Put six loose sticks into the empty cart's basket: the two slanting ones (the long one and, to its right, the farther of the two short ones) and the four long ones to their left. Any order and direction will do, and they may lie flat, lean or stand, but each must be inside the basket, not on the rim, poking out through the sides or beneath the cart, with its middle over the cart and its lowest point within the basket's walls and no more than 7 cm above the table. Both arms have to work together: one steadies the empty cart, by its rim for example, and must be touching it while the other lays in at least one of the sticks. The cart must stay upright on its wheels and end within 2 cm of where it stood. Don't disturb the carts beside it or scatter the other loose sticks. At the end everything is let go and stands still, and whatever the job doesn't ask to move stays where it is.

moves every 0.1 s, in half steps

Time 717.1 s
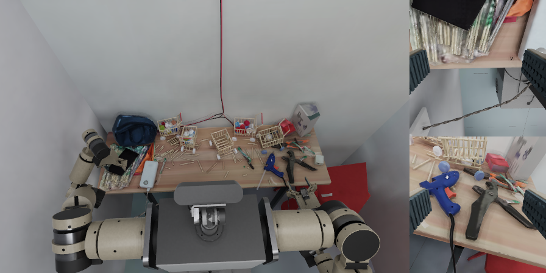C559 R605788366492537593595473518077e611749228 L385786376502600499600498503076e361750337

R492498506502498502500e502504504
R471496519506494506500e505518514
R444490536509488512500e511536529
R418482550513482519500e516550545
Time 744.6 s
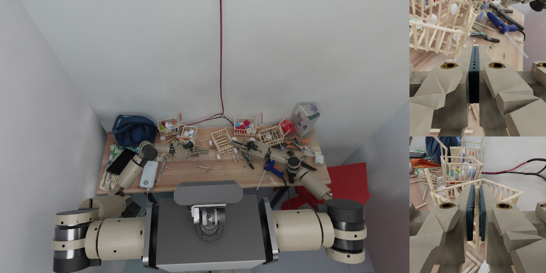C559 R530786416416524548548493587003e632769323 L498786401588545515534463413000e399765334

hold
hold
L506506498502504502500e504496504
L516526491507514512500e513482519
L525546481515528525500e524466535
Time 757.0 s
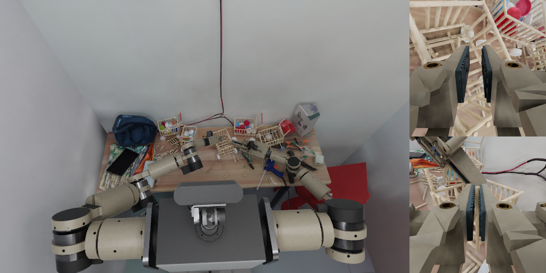C559 R530786416416524548548493587003e632769323 L516790423550569552584446491011e425745344

L504450446506522506507e484528489
L507448440508522506507e493526486
L513448435508522502505
L513450437508524504500
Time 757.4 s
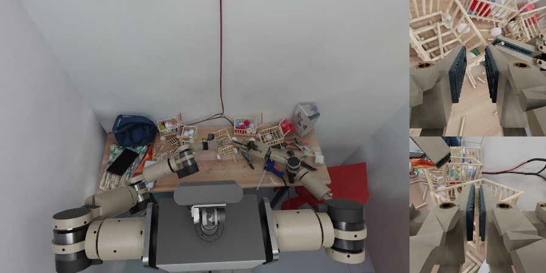C559 R530786416416524548548493587003e632769323 L518779410556569547583450474017e422749343

L513452437508524506500
L515450437508522504500e512504493
L517450435508522504500e519504489
L521452433506522504500
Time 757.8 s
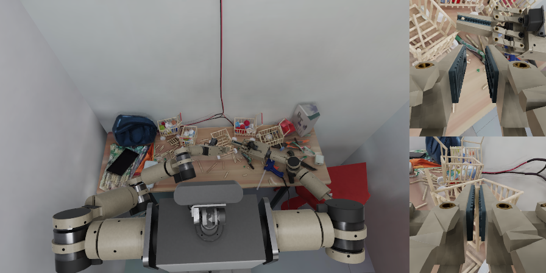C559 R530786416416524548548493587003e632769323 L521769395560569540579456458017e423749343

L512472464504512502500
L502492494
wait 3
L500502500e500498500
L496508502502502504500e500498502
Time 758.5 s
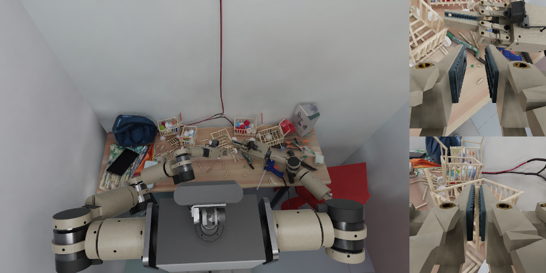C559 R530786416416524548548493587003e632769323 L522767393561569539578457454017e423748343

L490514506502506508500e498498502
L486522509502508510500e494500504
L483528511504510510500e492500504
L477532511505514512500e488502503
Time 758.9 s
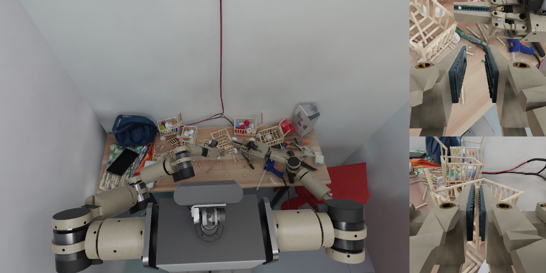C559 R530786416416524548548493587003e632769323 L519772395558573536577464448017e422748344

L473538513505516516500e488500505
L469542515503518516500e488498505
L465544514503520516500e486498505
L461546514503520518500e484498507
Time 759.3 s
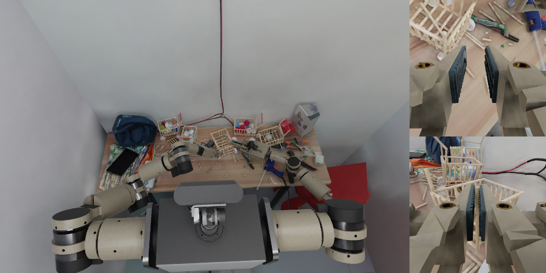C559 R530786416416524548548493587003e632769323 L512781397553579530572476436017e419748345

L459546514503522518500e484498507
L457546514503526516500e482498507
L455548514503528514500e480500507
L451546512503528514500e480498507
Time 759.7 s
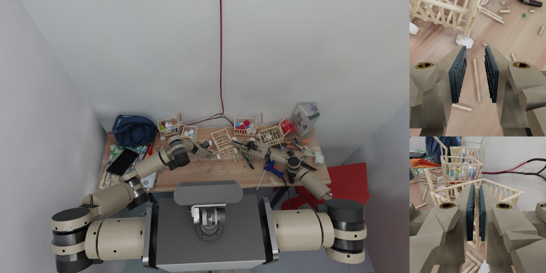C559 R530786416416524548548493587003e632769323 L503792400549584522560486421017e415747347

L452544510501528514500e480496507
L452542508501528512500e480496507
L452540506502530508500e478498507
L454538504500530506500e478498507
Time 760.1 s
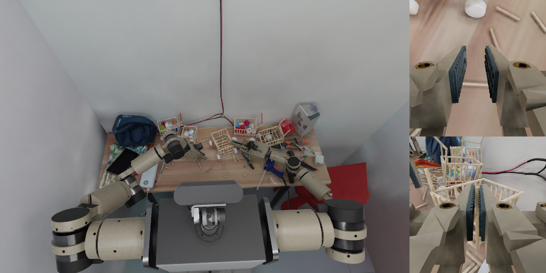C559 R530786416416524548548493587003e632769323 L492801401546588512541491409017e411746348

L454532504500528504500e480496507
L456528504502528502500e478496507
L458526502502528500500e480496507
L460522502502528498500e482496505
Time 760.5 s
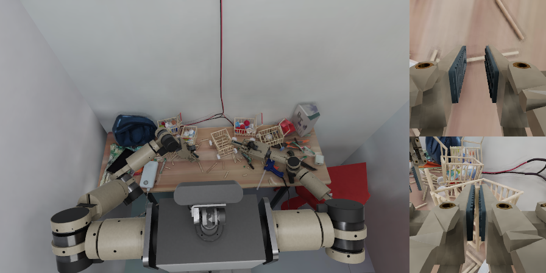C559 R530786416416524548548493587003e632769323 L483807401547588503520492402017e406746349

L464518502502526496500e482494505
L468516501502524494500e482494505
L470514501502522494500e482494505
L472510501504520494500e484494505
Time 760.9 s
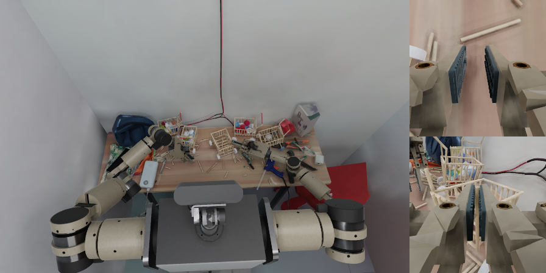C559 R530786416416524548548493587003e632769323 L477810401550587496503493400017e403744350

L474506501504520492500e484496503
L478506501504518492500e488496503
L482502503504514492500e488496503
L484502503504512494500e490496504
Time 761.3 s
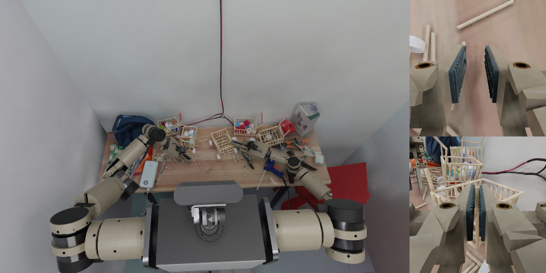C559 R530786416416524548548493587003e632769323 L472811401554584491489497401017e400744351

L486502501504510494500e492496502
L490500502502508494500e492498502
L494500502502506496500e496496502
L496500502e498498500
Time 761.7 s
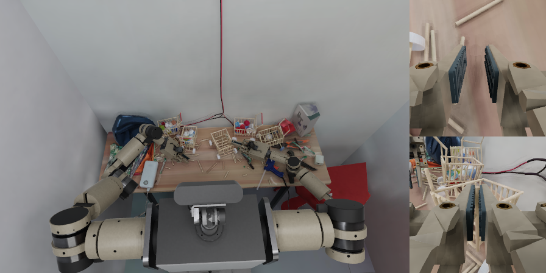C559 R530786416416524548548493587003e632769323 L470811402557582490483500402017e398743351

Le498500500
hold
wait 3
L502502506
L503506514
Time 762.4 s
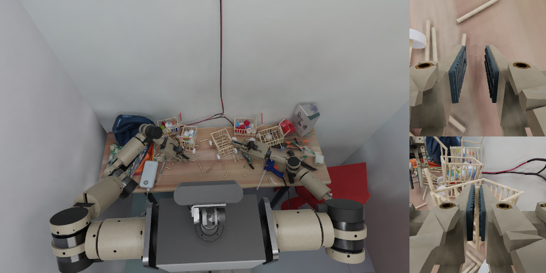C559 R530786416416524548548493587003e632769323 L470812402557582490482500402017e399743352

L505506516
L505506512
L504504508
L502506506
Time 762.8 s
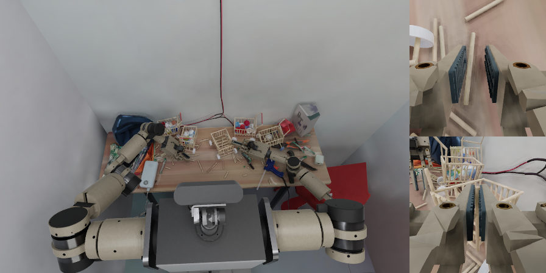C559 R530786416416524548548493587003e632769323 L471814405557582490482500402017e403737354

L502510506
L502508504
L502506502
L500506502e512480507
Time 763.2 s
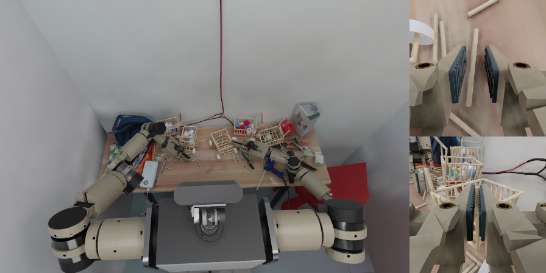C559 R530786416416524548548493587003e632769323 L471816406557582490483500402017e406734355

L500504500e508482506
hold
L498502500500500502495e508492500
L500500500500500502495e510492500
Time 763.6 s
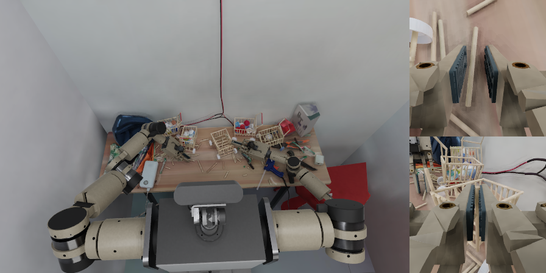C559 R530786416416524548548493587003e632769323 L471816405556582490482500402015e406732356

L500500502500500500494
L500500500500500500495
L500500500500500500495
L500502500500500500495
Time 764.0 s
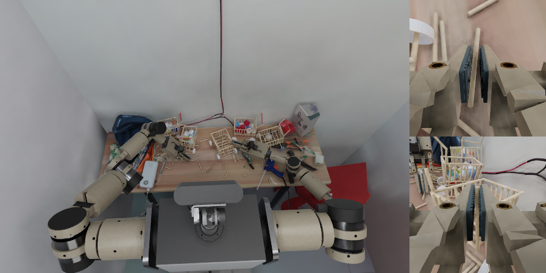C559 R530786416416524548548493587003e632769323 L471816406556582490482500402006e406732356

L500500500500500500495
L500500500500500500495
hold
hold
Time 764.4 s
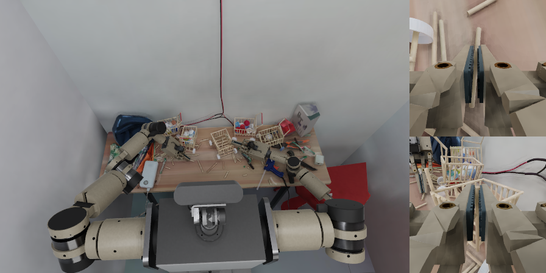C559 R530786416416524548548493587003e632769323 L471816406556582490482500402003e406732356

hold
L502500498500498504507
L504498496502494508500
L502502494502494510500e479538487
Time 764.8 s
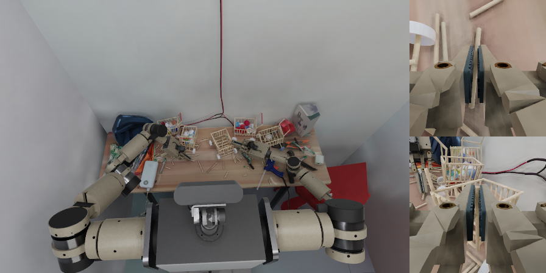C559 R530786416416524548548493587003e632769323 L471816406553584492485500401003e403736354

L502502492502496510500
L504498494
L502500494500498504500
L502500494500496506500
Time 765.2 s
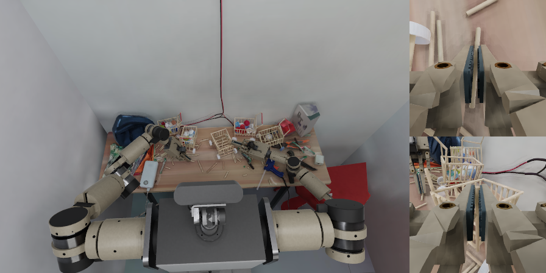C559 R530786416416524548548493587003e632769323 L472816405550586493487500401003e402739353

L504500494502494508500
L504500494502496506500
L504500494500496506500
L504500494500496506500
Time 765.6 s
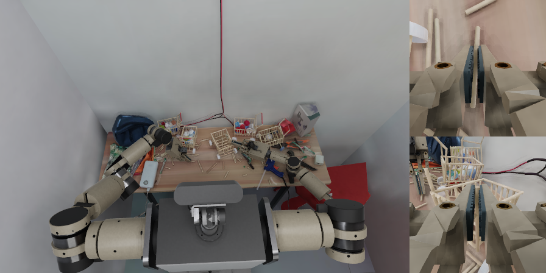C559 R530786416416524548548493587003e632769323 L472816404546589495490500400003e402740353

L504500496500498504514
L502500496500498502506
hold
hold
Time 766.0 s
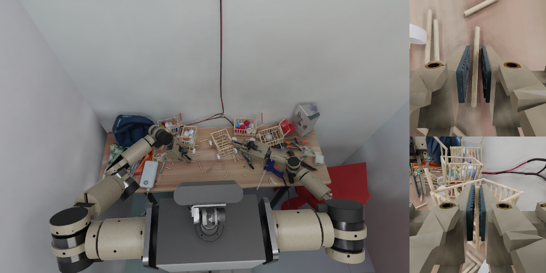C559 R530786416416524548548493587003e632769323 L472816404545589496491500400010e403740353

hold
hold
hold
L502500500
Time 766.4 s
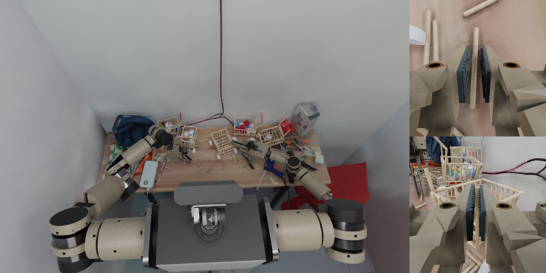C559 R530786416416524548548493587003e632769323 L472816403545589496491500400010e403741353

L504500500
L504500500
L504500500
hold
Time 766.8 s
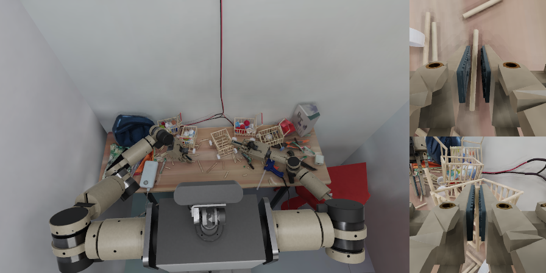C559 R530786416416524548548493587003e632769323 L473816403545589496491500400010e403740353

L504502500
hold
hold
L500500500
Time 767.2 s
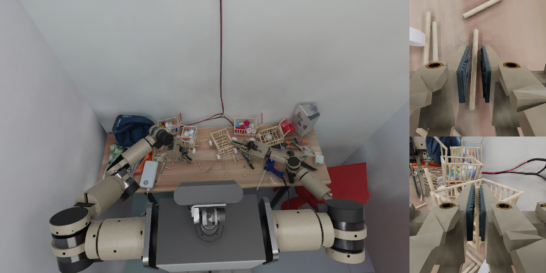C559 R530786416416524548548493587003e632769323 L473816403544589496491500400010e403741353

hold
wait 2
L502500500
L504502500
L504502502
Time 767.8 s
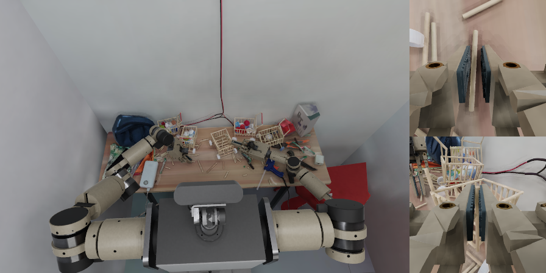C559 R530786416416524548548493587003e632769323 L473816403544589496491499400010e403741353

hold
hold
hold
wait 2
L502500500500500500495
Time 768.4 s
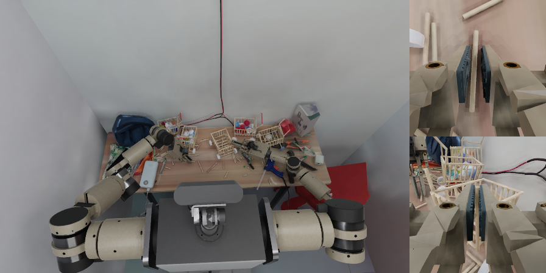C559 R530786416416524548548493587003e632769323 L473816403544589496491499400009e403740353

L502500500500500500495
L500500500500500500495
L500500500
hold
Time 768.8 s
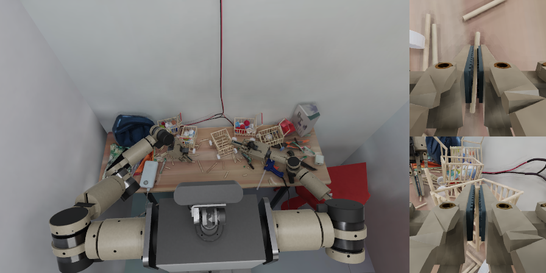C559 R530786416416524548548493587003e632769323 L474816403544589496491499400003e403741353

hold
L498498500499500486507
L498496500497500474500
L494498502497500470500
L496500502497500470500
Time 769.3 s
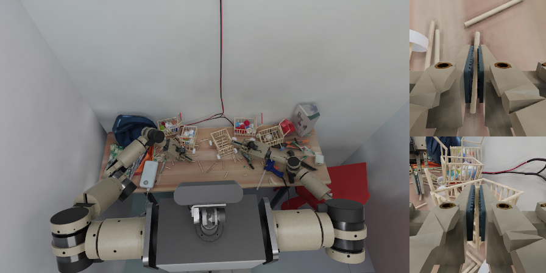C559 R530786416416524548548493587003e632769323 L473815403561579494491500400003e397744351

L496500500497498472500
L496498500497498472500
L494500500497500470500
L496500500497500470500
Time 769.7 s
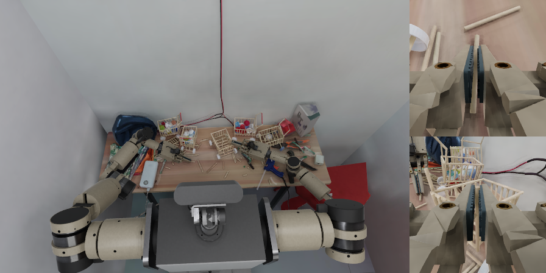C559 R530786416416524548548493587003e632769323 L472815403577563493491500400003e395746350

L500490502497500484500
L500482502
L500470496e467540477
L501462488e457550470
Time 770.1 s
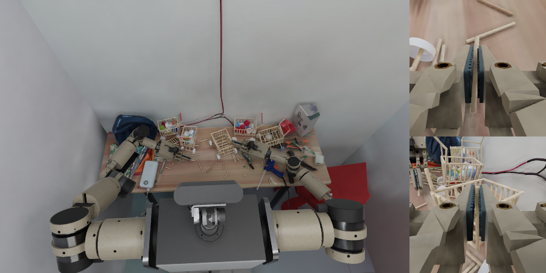C559 R530786416416524548548493587003e632769323 L473810403580560492491499400003e393746350

L498480490e473528481
L498496496
hold
hold
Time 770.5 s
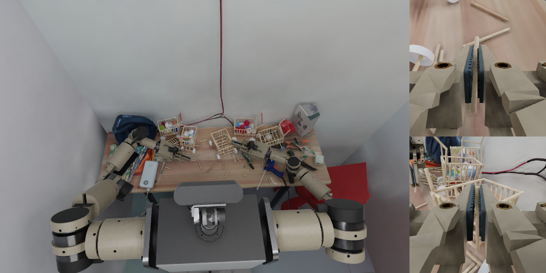C559 R530786416416524548548493587003e632769323 L472808402580560492491499400003e391749348

hold
L500508500
L502516498502500502500
L502508500
L500510498
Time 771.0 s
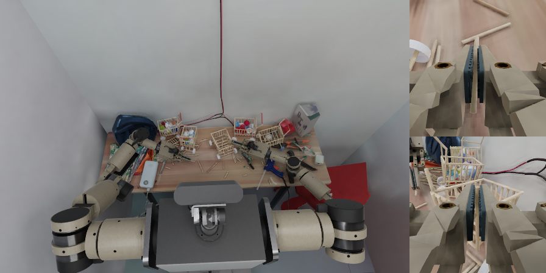C559 R530786416416524548548493587003e632769323 L472810402579561493491500400003e391749348

L500512500500500502500
L500510500
L502508500
L502510500500500502500
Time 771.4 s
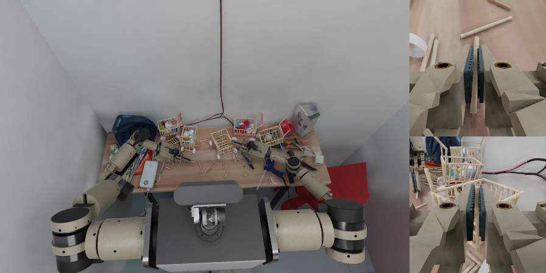C559 R530786416416524548548493587003e632769323 L472813402578562493491499400003e392749348

L500510500
L500506500
L500504500
L500506500
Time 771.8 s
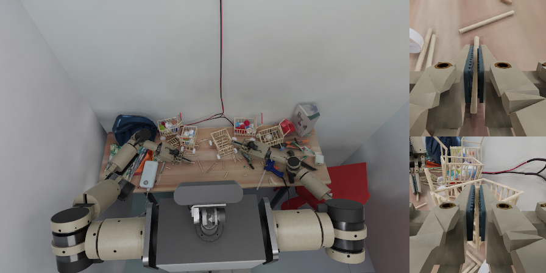C559 R530786416416524548548493587003e632769323 L472815401578562492491499400003e393748348

L502504500
L502500502500500500514
L500500502502500500507
hold
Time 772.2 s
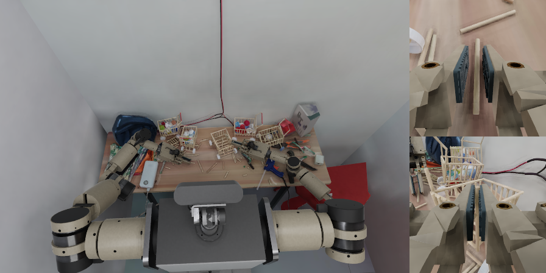C559 R530786416416524548548493587003e632769323 L472815402578562493491500400012e393748348

hold
hold
hold
hold
L502500498501500516500
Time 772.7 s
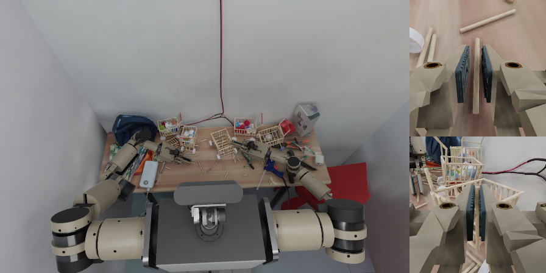C559 R530786416416524548548493587003e632769323 L473815402576564493491500400011e393748348

L502500498503502530500
L502500498501504518500
L504498500503502518500
L504500500505502528500
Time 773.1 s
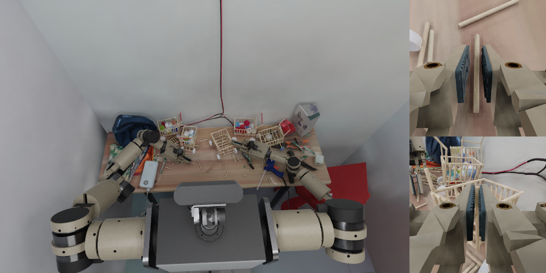C559 R530786416416524548548493587003e632769323 L473815402563577493490500401011e395747349

L504500500503502520500
L504498500503502520500
L502502500503502528500
L504500500503502520500
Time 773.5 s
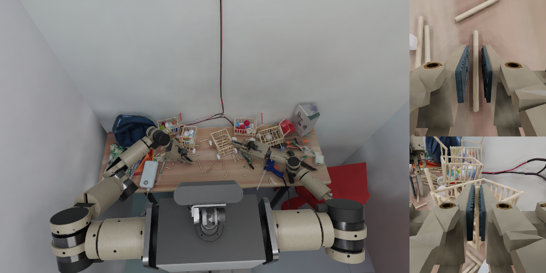C559 R530786416416524548548493587003e632769323 L473816401548587494489500401011e401742352

L504498500503502520500
L502500500503502526500
L504498500503502520500
L504500500503502520500
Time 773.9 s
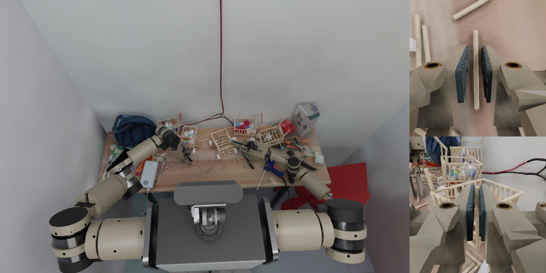C559 R530786416416524548548493587003e632769323 L474816401533594495488500401011e409737353

L502504500503502524500
L504500500503502522500
L504500500501502512500
hold
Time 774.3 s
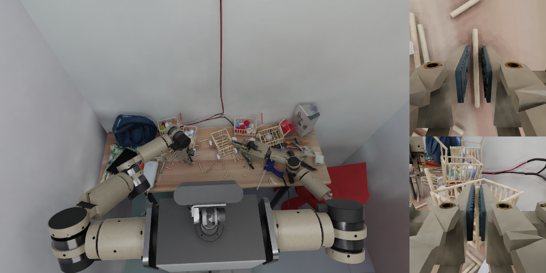C559 R530786416416524548548493587003e632769323 L474817401521598496487499401011e418730354

Le500512496
Le498512496
L502502498
hold
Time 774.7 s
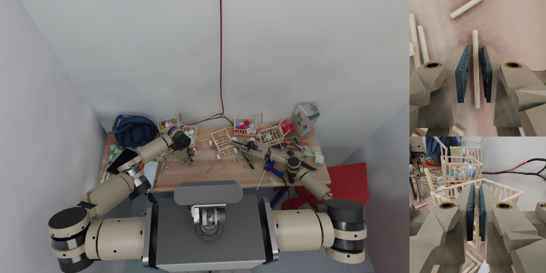C559 R530786416416524548548493587003e632769323 L474817401521598496486499401011e419731353

hold
hold
hold
hold
